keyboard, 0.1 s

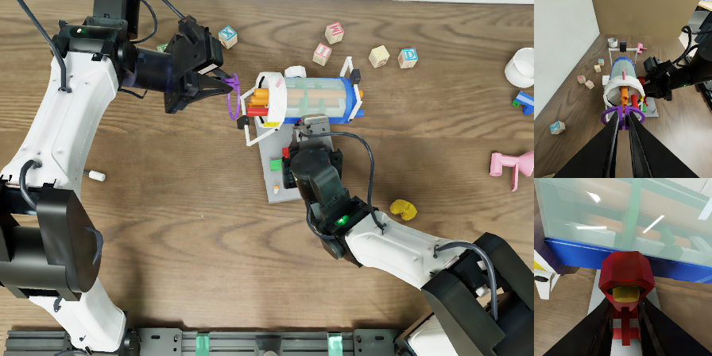R 93 755 327, -13 49 86, 99 -2 15, 27. L -45 625 364, 86 49 12, 13 1 -99, 14. Camera 856, 3 95 32, 100 -4 0

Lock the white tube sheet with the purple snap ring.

R> x27 L> d3 f1 k1 x14
